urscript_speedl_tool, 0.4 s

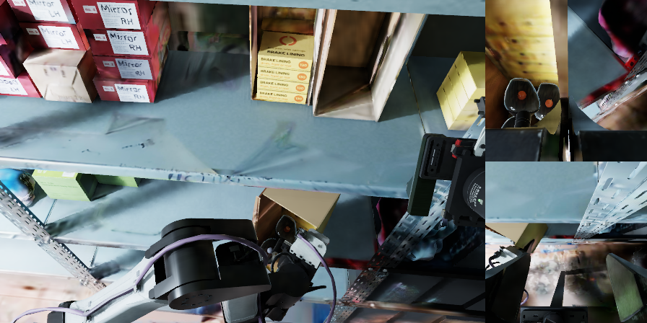R 278 423 267, 8 58 81, 100 0 -9, 86. L 151 764 326, 56 19 81, 82 2 -57, 2. Camera 904, 0 81 59, 100 0 0

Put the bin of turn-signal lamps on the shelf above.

speedl(in_tool([0.000, 0.000, 0.000, 0.00, 0.00, 0.00]), a=5) # right
rq_move(0) # right
speedl(in_tool([-0.002, -0.043, -0.261, 0.40, -0.08, 0.07]), a=5) # left
rq_move(255) # left
